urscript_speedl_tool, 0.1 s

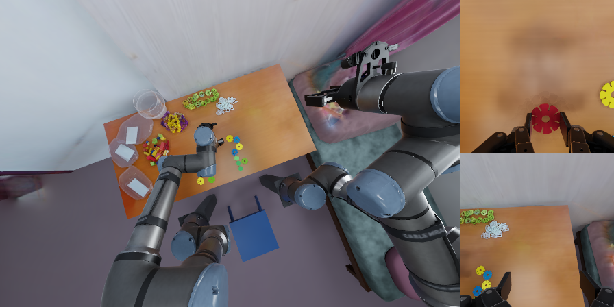R 287 459 244, -17 87 47, 95 1 32, 88. L -104 846 120, 0 100 0, 94 0 35, 39. Camera 890, -1 100 10, 100 1 0

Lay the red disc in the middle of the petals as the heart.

speedl(in_tool([0.000, 0.000, 0.000, 0.00, 0.00, 0.00]), a=5) # right
rq_move(0) # right
speedl(in_tool([-0.045, 0.152, 0.030, 0.00, 0.00, 0.00]), a=5) # left
rq_move(182) # left
